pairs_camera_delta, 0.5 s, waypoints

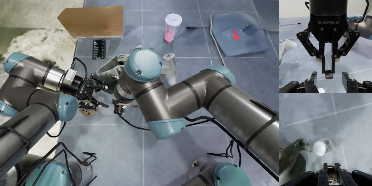R -81 34 599, -30 31 90, -23 90 -38, 18. L -120 23 595, 84 38 39, -23 90 -37, 54. Camera 749, 0 -38 -92

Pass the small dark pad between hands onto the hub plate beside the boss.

R: position x=+0 y=+0 z=+0 grip=-17 | L: position x=+11 y=+5 z=+5 rotation rx=-0.1 ry=+0.1 rz=+0.0 grip=-1
